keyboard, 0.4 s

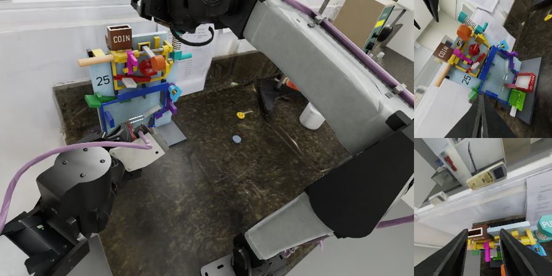R -77 190 478, -66 41 63, 75 41 52, 42. L -95 353 308, 2 11 99, 57 81 -10, 0. Camera 597, 15 74 66, 98 -20 0

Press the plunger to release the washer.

R> d20 r3 w19 k14 j7 x11
